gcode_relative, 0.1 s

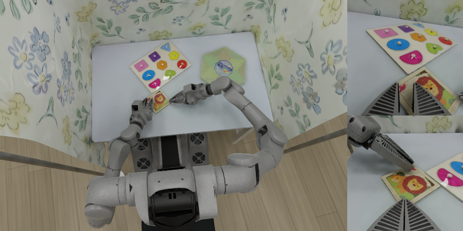R 459 -35 20, 5 79 -61, 100 -6 0, 0. L 475 90 25, 76 -25 -60, -15 -97 20, 26. Camera -11 -11 1272, 29 -2 -96, -10 -99 -1

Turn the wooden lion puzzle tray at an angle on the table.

T2 G91 G1 X-1.1 Y2.3 Z1.0 A0.0 B0.0 C0.0 S26.2
